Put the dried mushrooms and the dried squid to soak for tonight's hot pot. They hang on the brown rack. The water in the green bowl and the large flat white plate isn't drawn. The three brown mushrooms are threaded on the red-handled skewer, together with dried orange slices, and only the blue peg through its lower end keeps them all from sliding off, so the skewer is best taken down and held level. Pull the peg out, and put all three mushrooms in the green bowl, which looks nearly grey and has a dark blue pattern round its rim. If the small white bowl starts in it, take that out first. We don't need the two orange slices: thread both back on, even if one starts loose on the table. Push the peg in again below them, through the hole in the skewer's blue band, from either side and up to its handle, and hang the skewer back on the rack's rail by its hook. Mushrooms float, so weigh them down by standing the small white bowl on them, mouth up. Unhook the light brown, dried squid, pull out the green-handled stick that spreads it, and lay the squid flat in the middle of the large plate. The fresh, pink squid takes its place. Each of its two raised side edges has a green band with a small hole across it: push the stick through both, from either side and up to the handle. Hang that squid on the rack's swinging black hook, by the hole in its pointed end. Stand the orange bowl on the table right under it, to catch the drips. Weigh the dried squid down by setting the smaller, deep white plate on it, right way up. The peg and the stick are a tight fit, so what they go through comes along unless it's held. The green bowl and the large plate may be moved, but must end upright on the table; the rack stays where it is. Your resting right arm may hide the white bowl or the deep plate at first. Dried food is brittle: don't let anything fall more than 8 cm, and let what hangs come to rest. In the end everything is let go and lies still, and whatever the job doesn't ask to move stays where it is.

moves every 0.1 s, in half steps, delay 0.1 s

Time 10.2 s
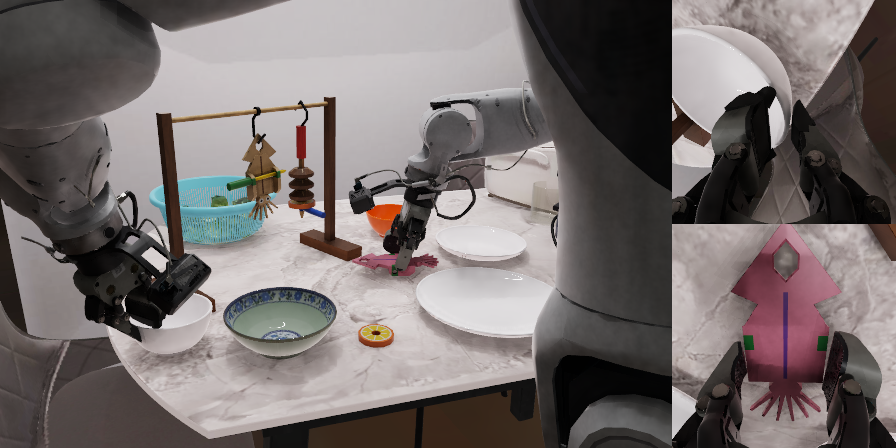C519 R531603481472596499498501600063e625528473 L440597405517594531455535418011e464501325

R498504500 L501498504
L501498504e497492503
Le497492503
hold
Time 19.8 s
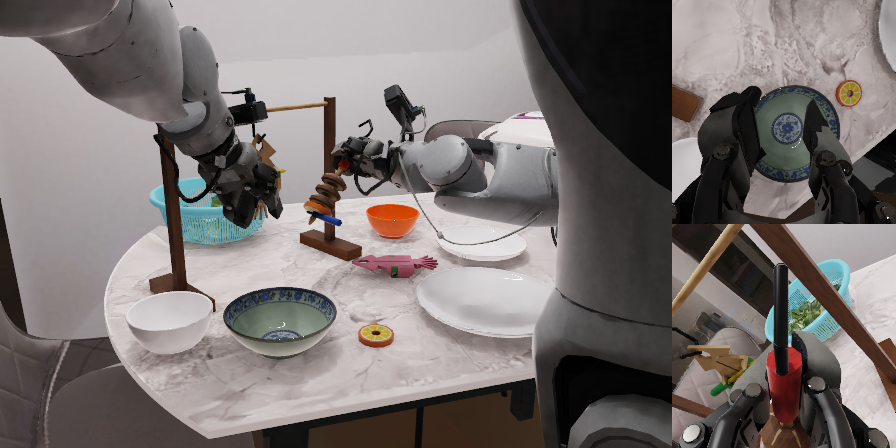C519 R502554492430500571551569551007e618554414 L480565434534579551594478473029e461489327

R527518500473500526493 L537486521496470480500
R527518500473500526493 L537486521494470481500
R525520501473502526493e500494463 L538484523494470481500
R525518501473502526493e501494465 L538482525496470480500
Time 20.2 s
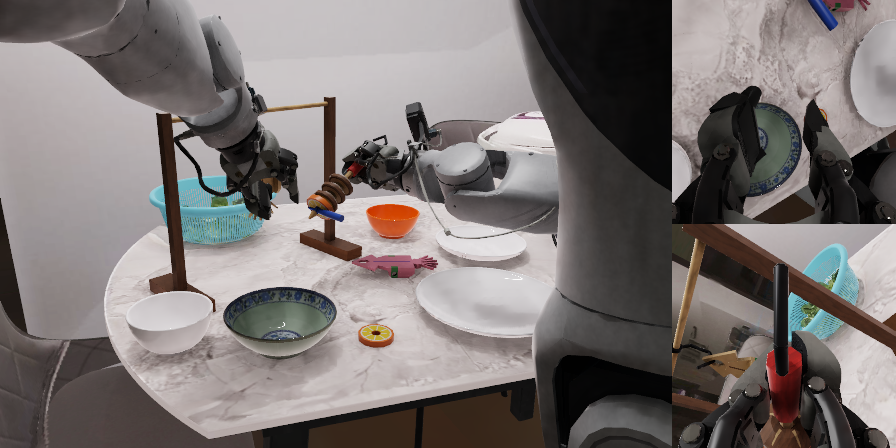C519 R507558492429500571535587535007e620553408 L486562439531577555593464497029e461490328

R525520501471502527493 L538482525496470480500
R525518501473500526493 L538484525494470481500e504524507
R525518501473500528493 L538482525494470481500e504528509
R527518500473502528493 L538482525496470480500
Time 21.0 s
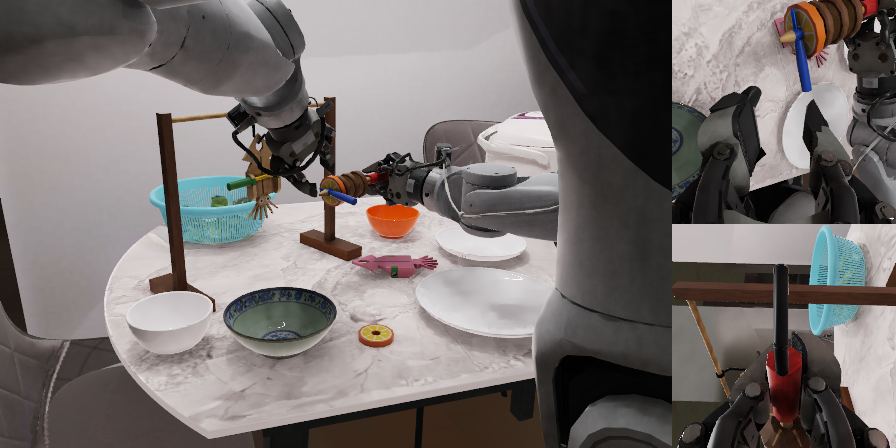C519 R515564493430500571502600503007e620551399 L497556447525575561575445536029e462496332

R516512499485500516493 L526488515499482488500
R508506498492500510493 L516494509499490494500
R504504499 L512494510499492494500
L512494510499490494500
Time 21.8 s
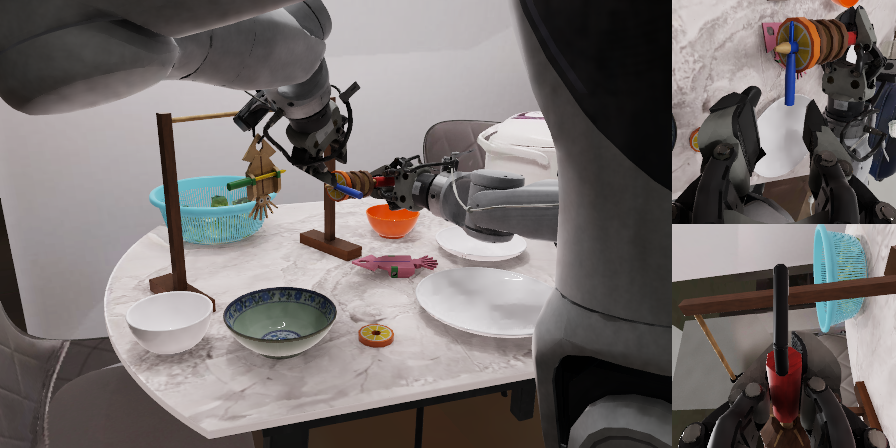C519 R518566492430500572492599492007e623552400 L502553451521575563559439553029e463501335

L509498504499494496500
L507498503
hold
hold
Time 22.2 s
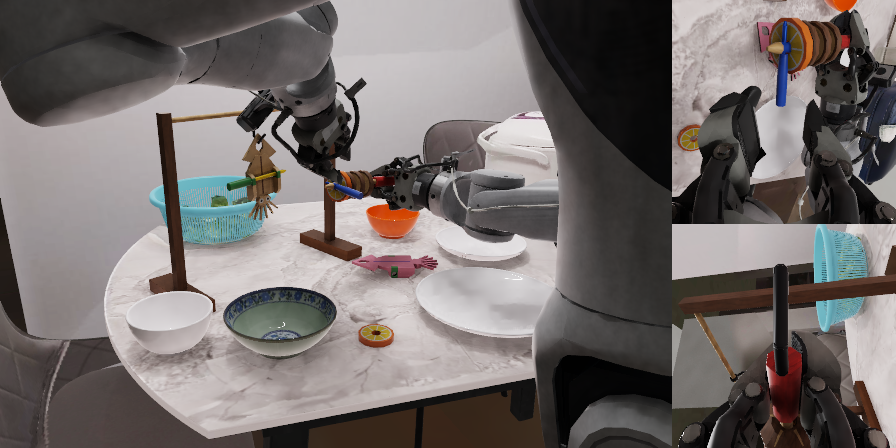C519 R517566492430499571492599493007e623552400 L503552452521575563556438555029e464502336

hold
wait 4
L511518506500502502500
L521536512503502505500
L526546517
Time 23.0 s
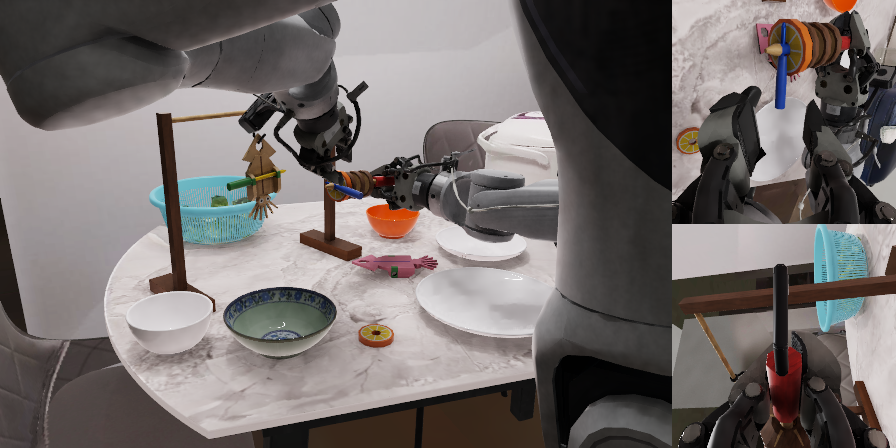C519 R517566492430499571492599493007e624552400 L504553453520574564556438555029e464503337

L525546521500502502500
L515534521
L510526518
L503516512
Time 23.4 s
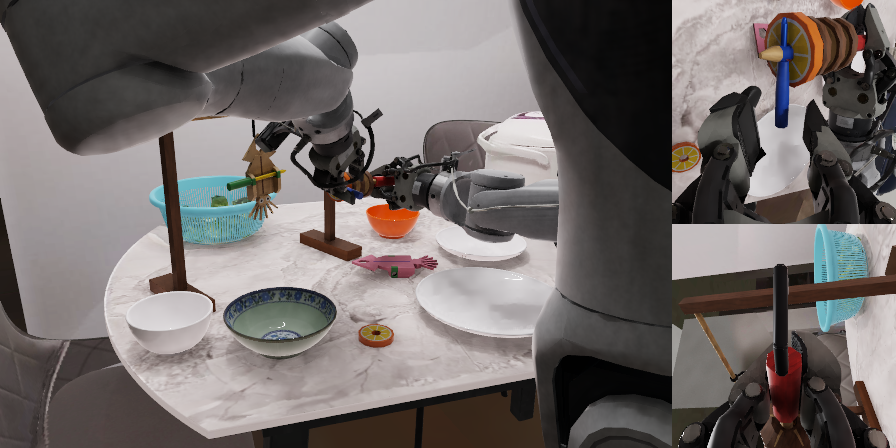C519 R517566492430499571492599493007e624552400 L508562457519574564558439553029e466508342

L503510505
L500504502500502500471e497490505
L500502500500502500471e495490503
L496498501500500502483
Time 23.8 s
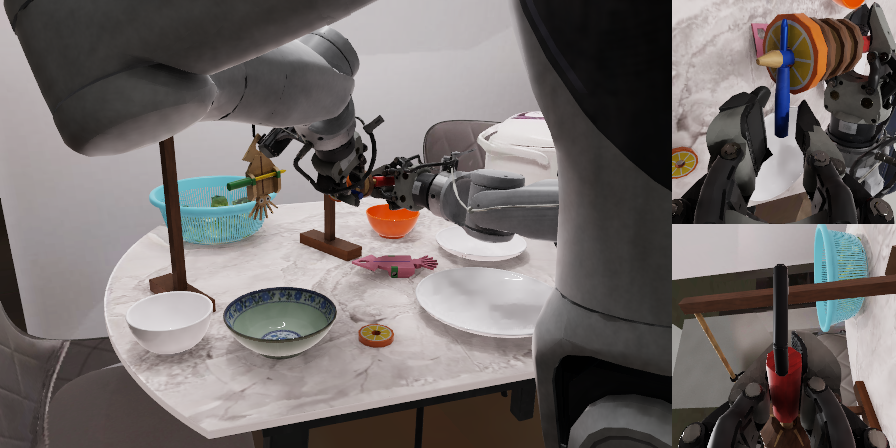C519 R517566492430499571492599493007e624552400 L509564458520574564558438553014e466508343

L494498501500498502491
L496498501500500502491
L496498501502500502491
L508500488
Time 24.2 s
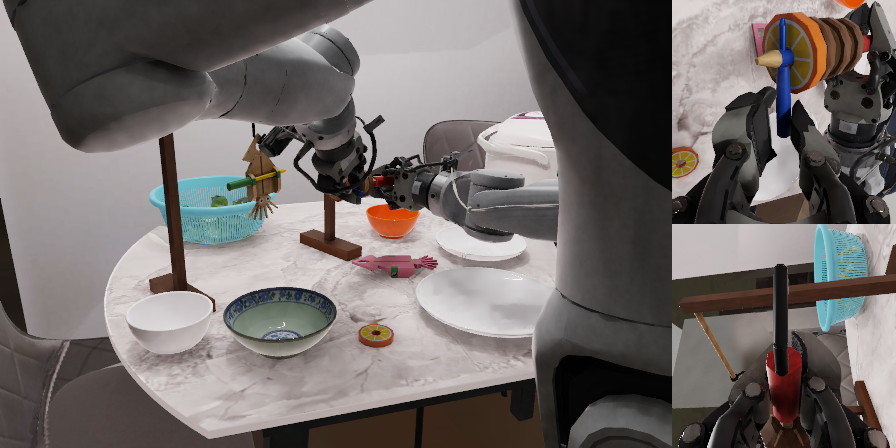C519 R517565492430499571492599493007e624552400 L509563458520574564558439553010e466508343

L521500475
R502504502 L533504464
R503504503 L539506463
L524516470491504504491
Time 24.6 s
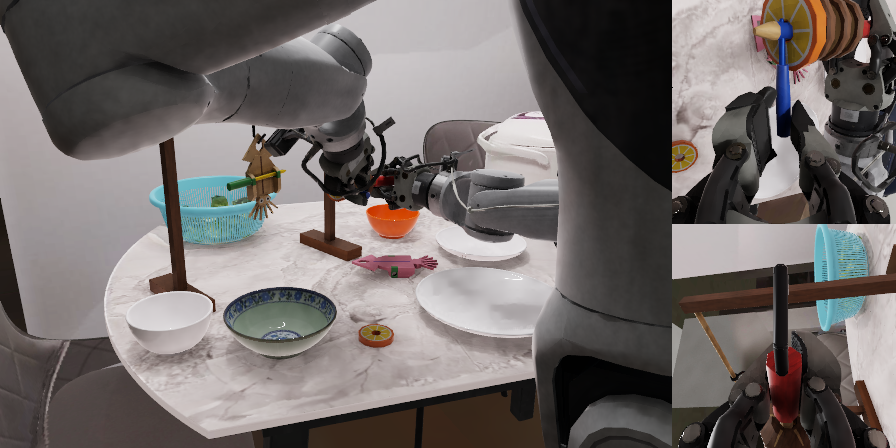C519 R517565492430499571492599493007e624552400 L512563455518573565559439552010e466508341

L507526478484506512492
L488534490482510520492
L474542493481512525492e490464549
L461546498481510525492e491460551
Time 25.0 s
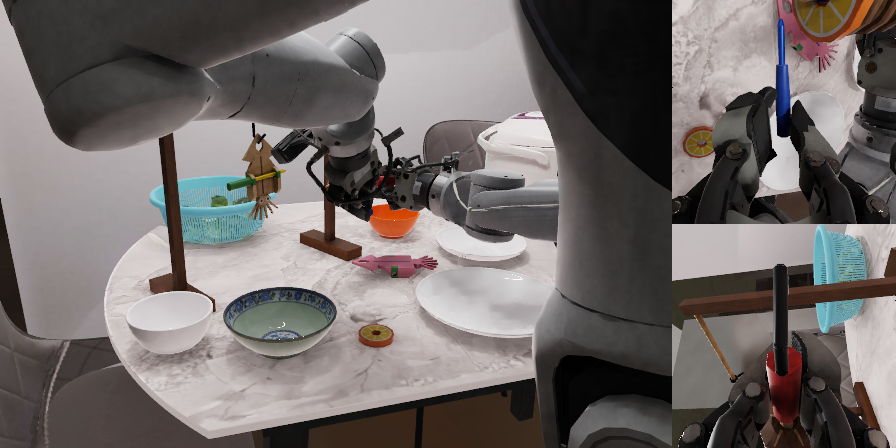C519 R518566493430500572492599493007e624552401 L512569450513582556567451556010e466506344

L455546501480510523492
L454546506482508522492
L454548506482508522492
L458552505482508520492
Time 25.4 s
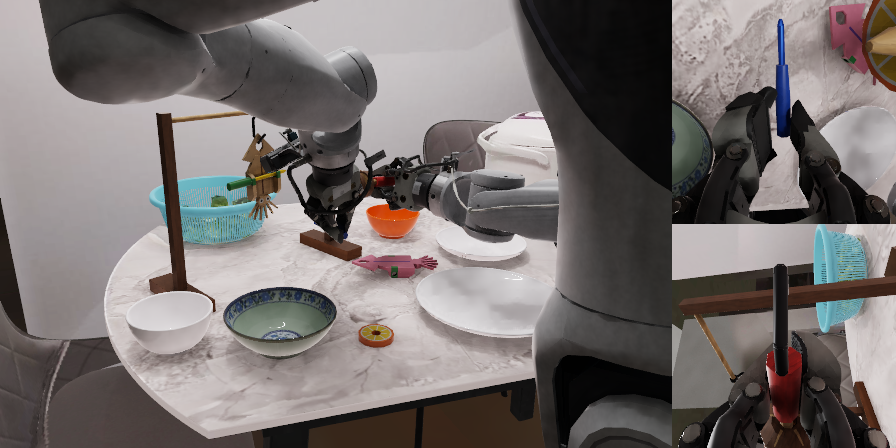C519 R518566493430499571492599493007e624552401 L502579450502590544577471557010e465500354

L459552507483508518492
L465554510483508518492
L469554509484508520492
L485534505488506513492
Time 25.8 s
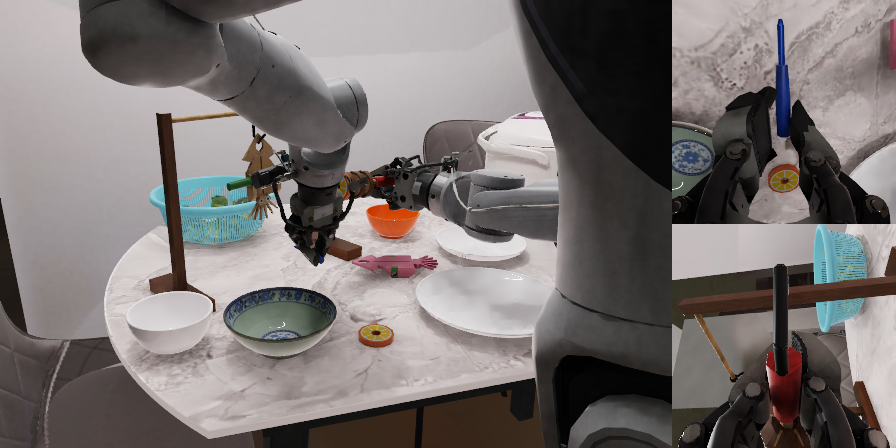C519 R518566493430499571492599493007e624552401 L494590452491594533583489555010e467499364

L493532504491504508492
L495536505492504510492
L498538502491504508492e520498537
L502526500495504503492e514494528
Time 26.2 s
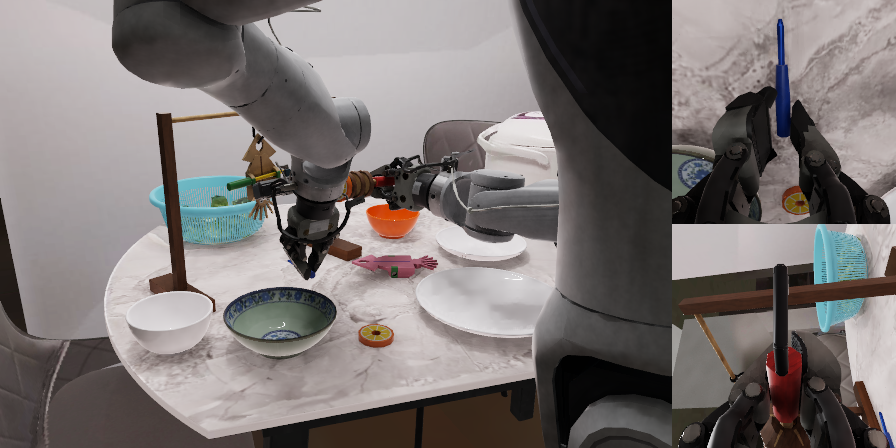C519 R518566493430499571492599493007e624552401 L491597453484595527584498554010e471499371

Re508502507 L498518500
Re508502507 L500518500
L505520497
L507520496
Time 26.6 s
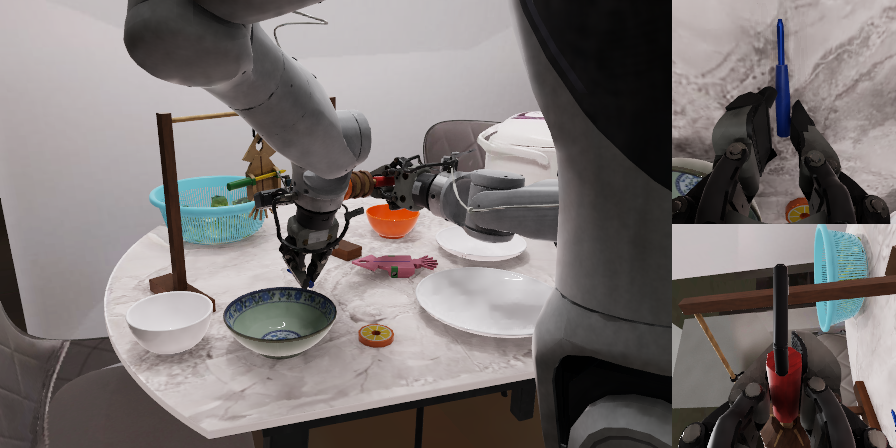C519 R517566493430499571492599493007e624552401 L490600453483595527585500553010e473499373

L505518497
L505518497498502500492
L506518499e509500512
L508514498
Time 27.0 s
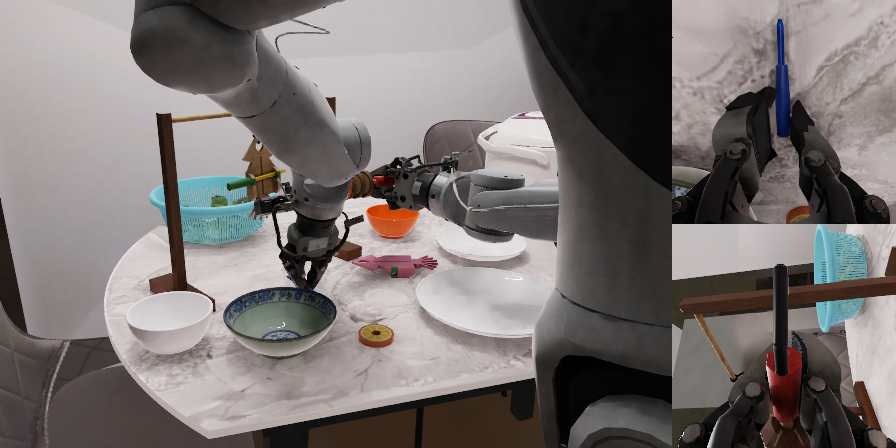C519 R518566493430499571492599493007e624552401 L490603453483595526585501553010e473500374

R500500500495500505493 L503506497
R500500500488500511493
R500500500487500515493
R502498500485500516493 L504500499
